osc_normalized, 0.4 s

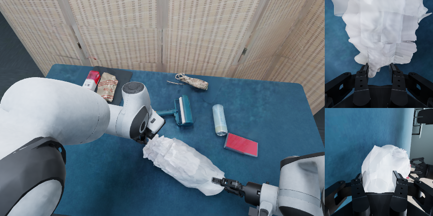R 269 -220 69, 26 85 -46, 9 46 89, 48. L 430 82 61, -11 -9 -99, -86 50 5, 35. Camera 116 -18 853, 52 6 -85, 11 -99 0

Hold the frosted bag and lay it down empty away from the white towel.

[-0.053, -0.165, 0.017, -0.002, -0.003, 0.132, 0.73, -0.115, 0.335, 0.009, 0.001, 0.003, 0.130, 1.00]
